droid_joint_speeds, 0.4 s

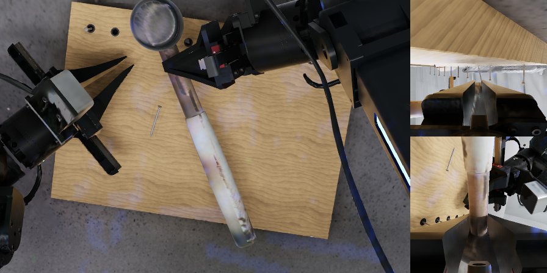R joints 19 145 105 -35 -64 10, 419 58 99, -20 89 -42, -17 39 91, 20. L joints 0 134 43 60 49 25, 415 126 53, 56 -74 -36, 80 61 0, 9. Camera 428 4 708, -14 5 -99, -2 -100 -5

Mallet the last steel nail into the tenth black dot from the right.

[0.00, 0.02, 0.03, -0.05, -0.01, -0.05, 1.00, 0.05, -0.04, -0.04, -0.03, 0.04, 0.04, 0.89]
